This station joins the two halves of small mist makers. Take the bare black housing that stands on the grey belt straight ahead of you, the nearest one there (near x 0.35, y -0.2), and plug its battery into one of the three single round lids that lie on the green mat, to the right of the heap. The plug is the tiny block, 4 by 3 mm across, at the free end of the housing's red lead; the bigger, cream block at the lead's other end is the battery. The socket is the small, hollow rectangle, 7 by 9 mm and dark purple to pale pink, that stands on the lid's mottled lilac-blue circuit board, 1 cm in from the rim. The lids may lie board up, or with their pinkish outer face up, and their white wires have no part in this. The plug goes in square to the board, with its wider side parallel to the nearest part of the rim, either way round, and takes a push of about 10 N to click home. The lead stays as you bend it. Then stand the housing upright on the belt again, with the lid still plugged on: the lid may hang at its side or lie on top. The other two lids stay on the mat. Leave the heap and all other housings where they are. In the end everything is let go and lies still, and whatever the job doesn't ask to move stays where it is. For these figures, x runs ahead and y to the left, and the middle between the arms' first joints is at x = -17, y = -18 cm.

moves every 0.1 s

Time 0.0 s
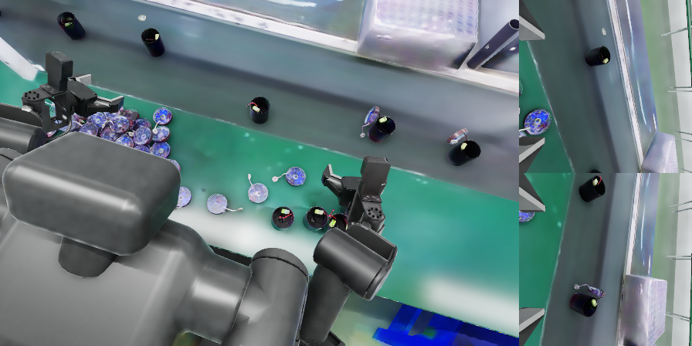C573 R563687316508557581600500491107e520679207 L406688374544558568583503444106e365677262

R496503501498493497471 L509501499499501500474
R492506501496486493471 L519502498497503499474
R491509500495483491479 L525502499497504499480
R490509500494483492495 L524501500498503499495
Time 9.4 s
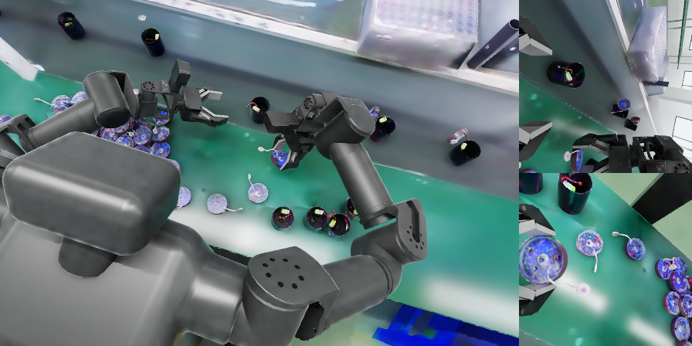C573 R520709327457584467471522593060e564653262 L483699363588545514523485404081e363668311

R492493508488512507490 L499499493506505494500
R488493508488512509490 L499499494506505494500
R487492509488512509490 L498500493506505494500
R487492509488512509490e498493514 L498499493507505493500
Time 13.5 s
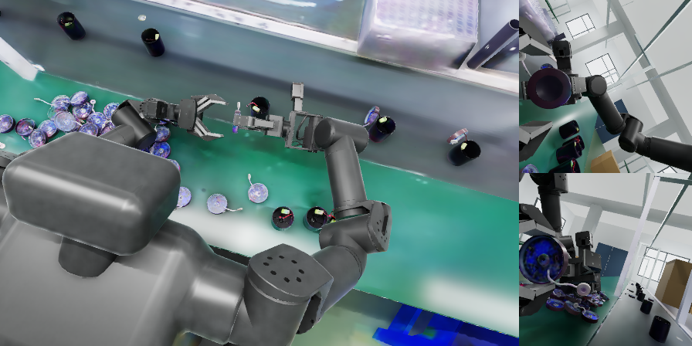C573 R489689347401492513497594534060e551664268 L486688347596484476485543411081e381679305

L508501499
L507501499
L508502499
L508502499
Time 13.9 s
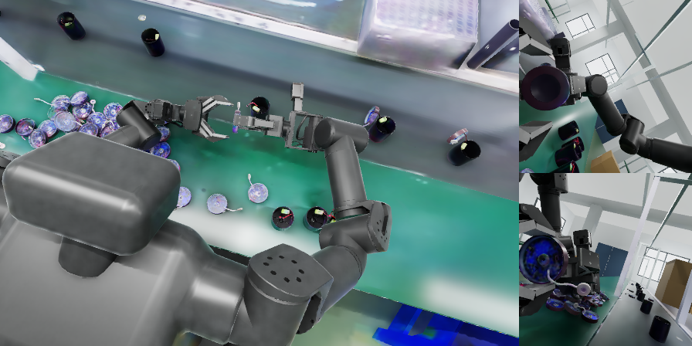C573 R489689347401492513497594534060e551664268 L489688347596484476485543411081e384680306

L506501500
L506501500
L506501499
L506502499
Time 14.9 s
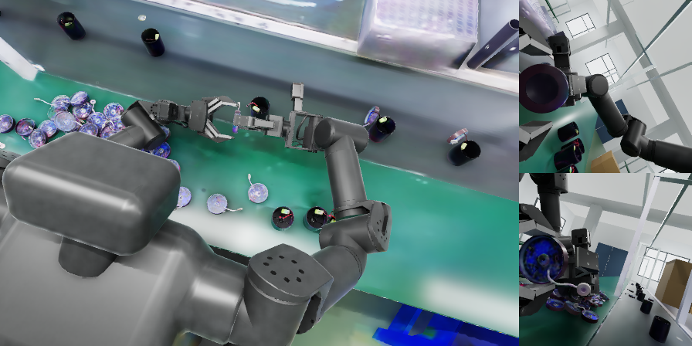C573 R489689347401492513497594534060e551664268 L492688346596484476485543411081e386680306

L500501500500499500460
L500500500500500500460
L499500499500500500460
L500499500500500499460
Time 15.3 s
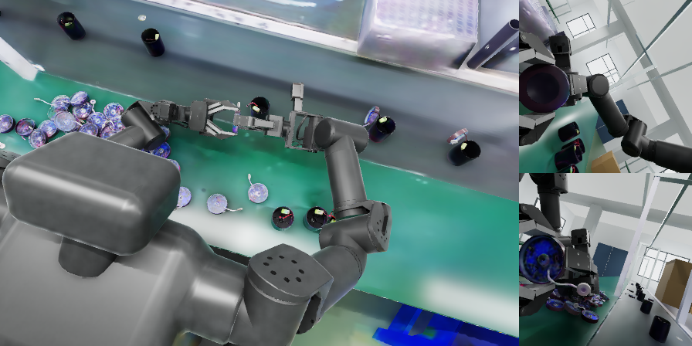C573 R489689347401492513497594534060e551664268 L493689346596485477485543411060e386680306

L500499500500500499460
L500499500500500500460
hold
hold
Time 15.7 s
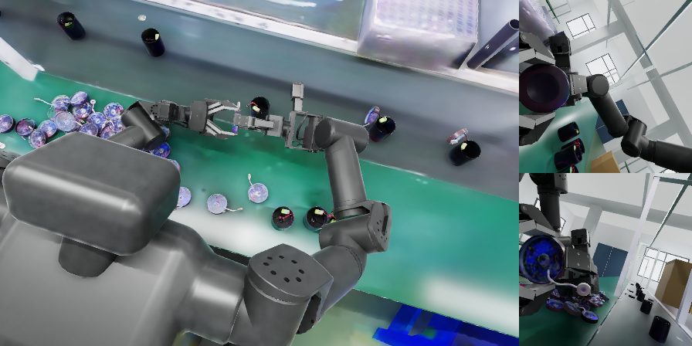C573 R489689347401492513497594534060e551664268 L493688346596485477485543411060e386680306

hold
hold
R500500500501500500514
R500500500500500500510
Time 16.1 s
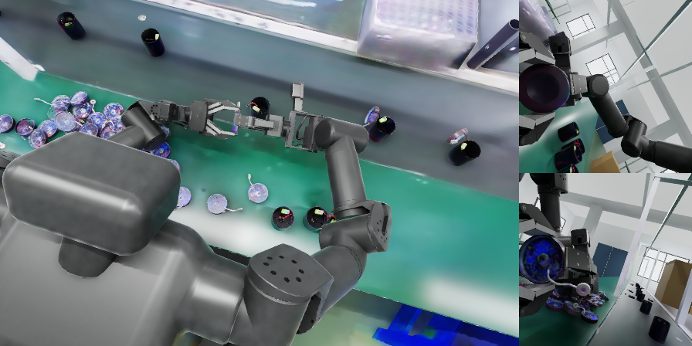C573 R489689347401492513497594534065e551664268 L493688346596484477485544411060e386680306

R500501500500500500508
hold
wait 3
R501500500
R502500500
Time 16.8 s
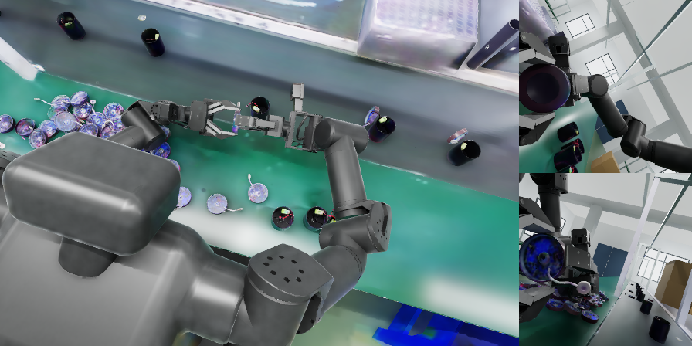C573 R489689347401492513497594534069e552663268 L493688346596484477485544411060e386680306

R510500499 L497501500
R517501498 L495501501
R526503499501500498500 L483499503494500502490
R531504500502499496500 L472497504489500504490
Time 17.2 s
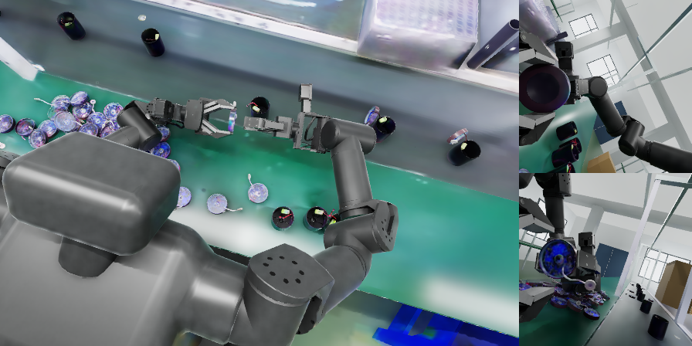C573 R496690347401493512497594535069e554661269 L488688348596485478485537408060e382679305

R522504507506496491500 L471500504488501505490
R510504512510493488500 L477501505488501505490
R502501515512491487500 L487504507487501505490
R502502515511492487500 L494507507487501505490
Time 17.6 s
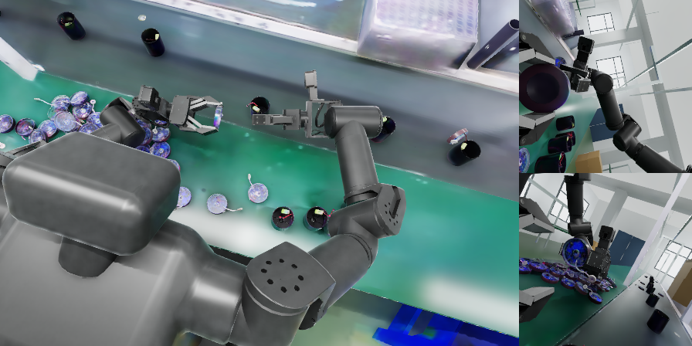C573 R501692351400509502509587548069e555655275 L480689351597487480482517403060e372676304

R502501516511492487500 L499508507487501505490
R503502515511492487500 L500507507488501505490
R502501516511492487500 L500506508488501505490
R502502515511492487500 L499507508487501505490
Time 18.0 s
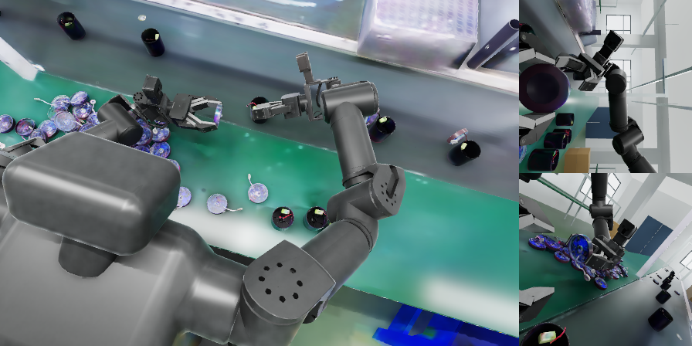C573 R502694357404529493518575563069e553650283 L479693354598491481481496402060e371675306

R502502515511492487500 L499507508487501505490
R503502515511492487500 L500506508488501505490
R503502515511491487500 L500506509488501505490
R503502515510491487500 L499506509488501505490e502500503
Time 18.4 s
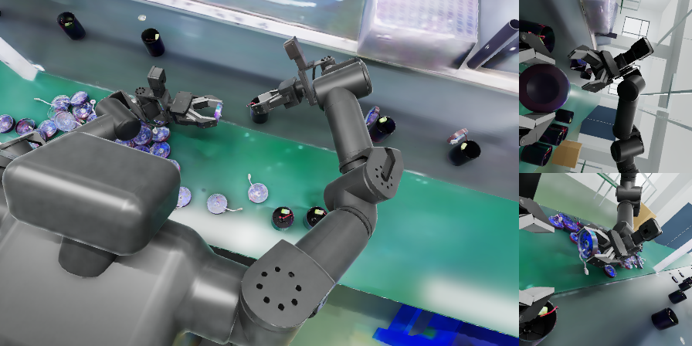C573 R503695363413548488522560577069e550645289 L479697358598495482481475405060e370674308

R502502515510492487500 L499507509488501505490e503500503
R502502516511492487500 L499505511487500504490
R503503515511492487500 L500506511487501505490
R503503515511492487500 L499506511488501505490
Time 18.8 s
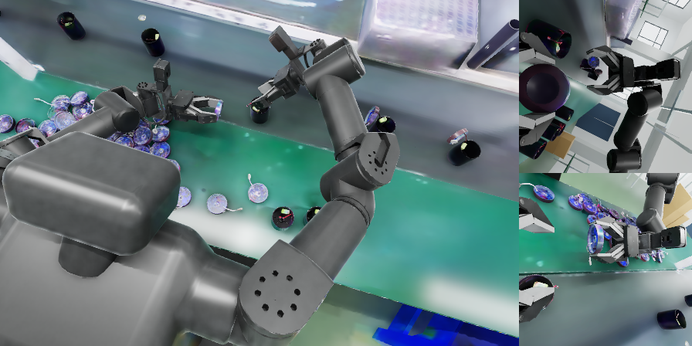C573 R504697369426566487522542588069e548641293 L478700361598498481482455412060e371673310

R501504513511492487500 L499507510488500505490
R498506512511492487500 L499508509487500505490
R495508509511492487500 L499507510487501505490
R493509507511492487500 L500507511488501505490
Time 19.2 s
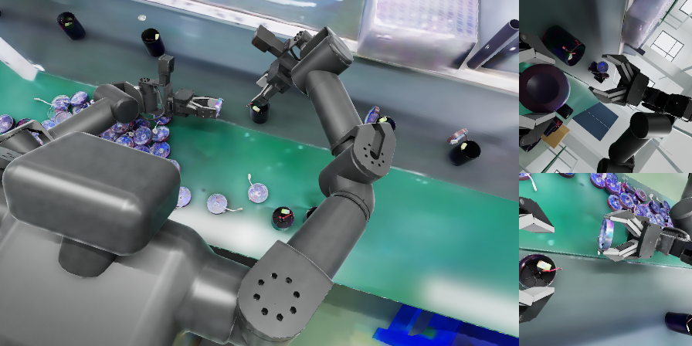C573 R503700374441581492518523596069e547639295 L478704365598502481486438423060e373671314

R492510504510492488500 L501505510489501505490
R493510502509493490500 L501505507490501504490
R494509501507494492500 L501503507492500503490
R497504500503497496500 L501502503496500501490
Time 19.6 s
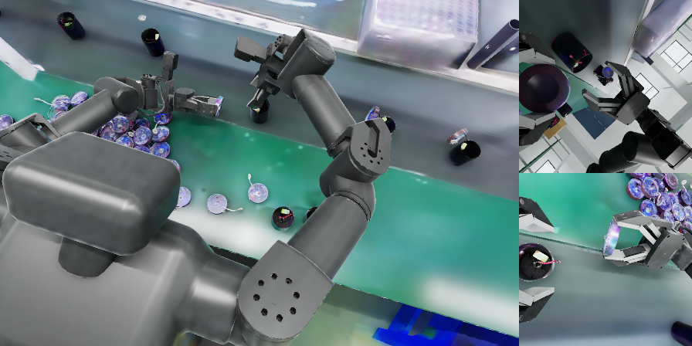C573 R501704375453588496511510599069e547639295 L477706368598504480489427432060e375670318

R498503500503498496500 L501501503497500501490
R497504502504498495500 L501502503496500502490
R497504501503497496500 L501501504497500502490
R497504501503497496500 L501501503497501501490
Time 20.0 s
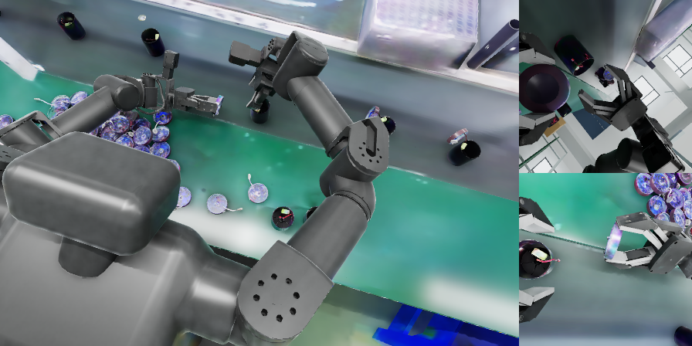C573 R500706375458591499508505600069e547639295 L477707369598505479491424436060e376670319

R496504501504498496500 L501502503496501501490
R496504501504498496500 L501502503496500501490
R498503500502498497500 L501501502
hold
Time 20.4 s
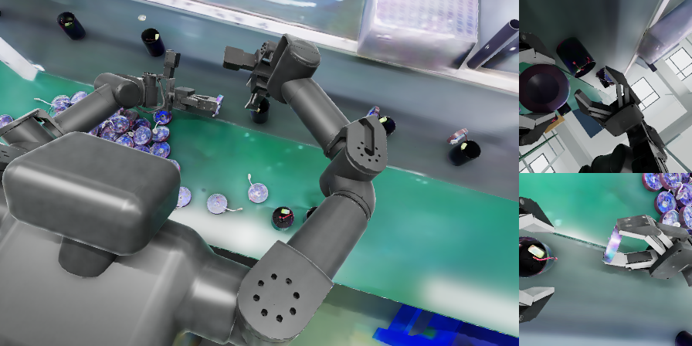C573 R499708375463593502506501600069e547639295 L477708370598506479492421440060e377669320

hold
hold
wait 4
R498505499500501502460
R496510497500502504460
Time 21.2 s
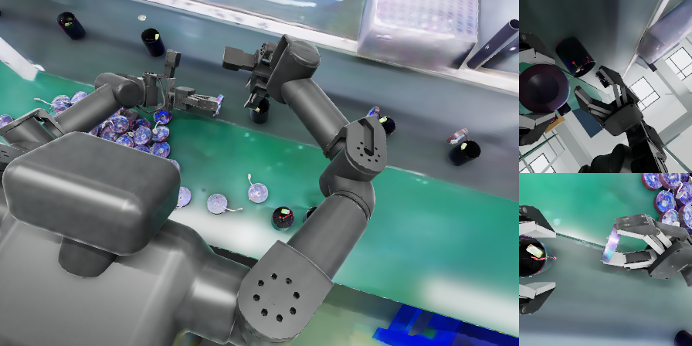C573 R498709375461592502506500600049e546640295 L477708370598505479491421440060e378669320

R497508497500502503460
R499507499500501501473
R498506501500500501484
R498507500500500501494
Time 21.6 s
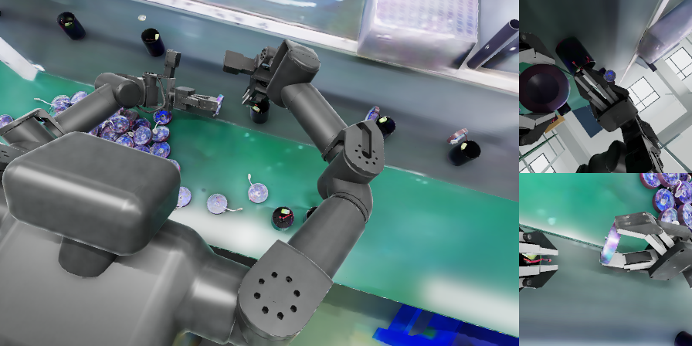C573 R497711375460591502507501600013e546642294 L477708370598505479491421440060e378669320

R498507500
R498505500
R498505500
R499506500
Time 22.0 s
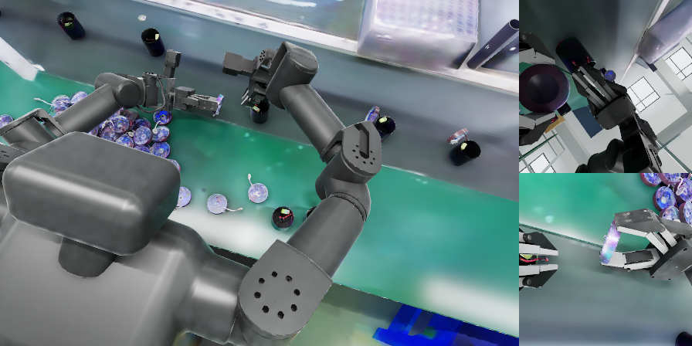C573 R496713375459591503507500600013e545643295 L477708370598505479491421440060e378669320

R499507499
R499505499
R499503499
hold
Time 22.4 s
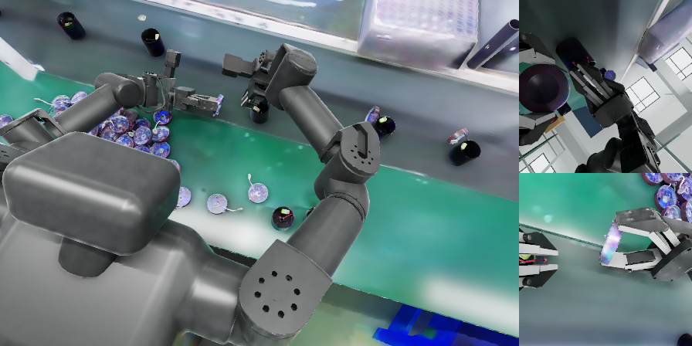C573 R496714375459591503507500600013e545643295 L477708370598505479491421440060e378669320

hold
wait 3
R500500500500500500487
R500501500500500500487
R500501500500500500495
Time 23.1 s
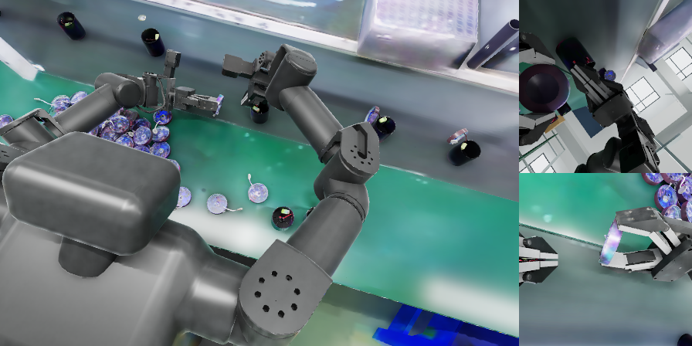C573 R496715375459591503507500600003e545643294 L477708370598505479491421440060e378669320

hold
hold
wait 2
R500498500501503507497 L501500500499500500490
R500497500502506514497 L502500500
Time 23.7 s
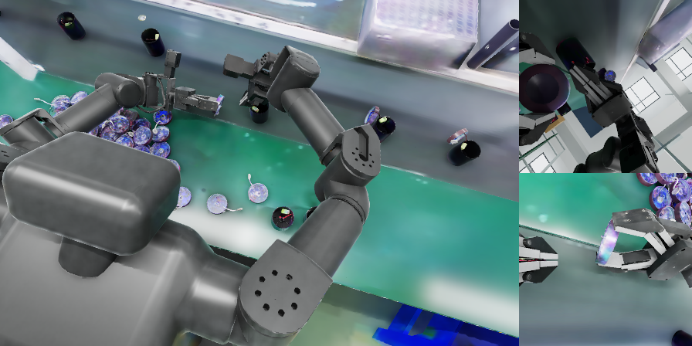C573 R495715375456590503508500600003e545644294 L477708370598506479492421440060e378669320

R504497501502508517497 L504499500499501499490
R503497500501508517497 L505499500498501498490
R504497500501508516497 L506500500498501498490
R503497501502508516497 L507500500498501498490
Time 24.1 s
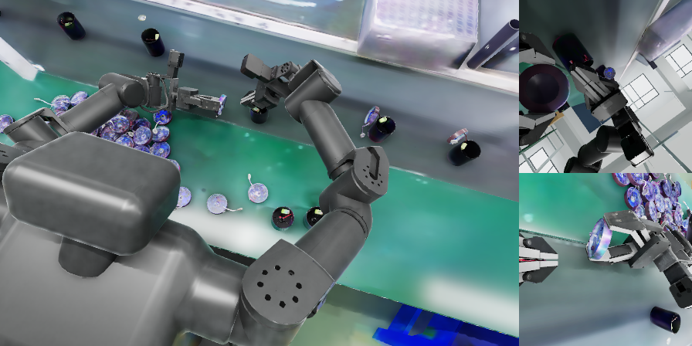C573 R495713375434574512520501598003e549650287 L480707370597502477488419442060e381670321

R503497501502508517497 L508500500498501498490
R504497500502508517497 L508500500497501498490
R505498500502509517497 L509500500497501497490
R505498500501508517497 L509500500497501497490
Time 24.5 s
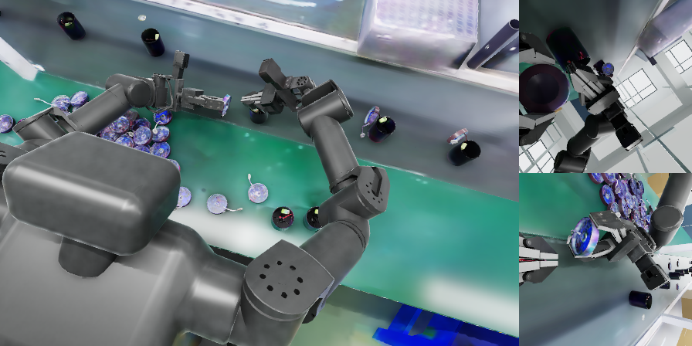C573 R495711375419555522530505595003e549656281 L483707370597497476484418446060e385670323

R505499499501508516497 L509500500497501497490
R503498500502508516497 L508500501498501498490
R502499500501505510497 L506500501
R502499500500504509497 L505499501499500498490
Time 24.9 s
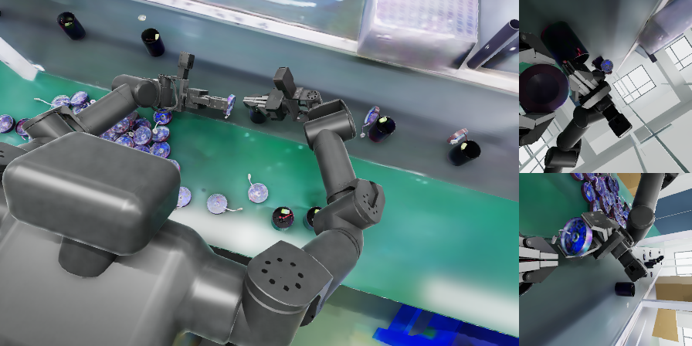C573 R496711375413538531537510592003e547661277 L486707370597494475481417448060e390670324

R502496501501505512497 L505500500498501498490
R503499500501505510497 L505501499
R503499499501506512497 L504500500499500499490
R503496500502507516497 L504500500498500498490
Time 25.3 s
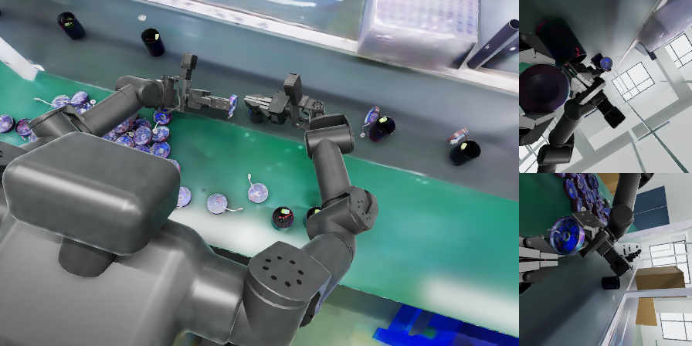C573 R497709375410522538542515590003e544665275 L488707369596491474479416450060e392670324

R503499499502507517497 L504500500
R503499500502508517497 L503500501
R502499500501505509497
hold
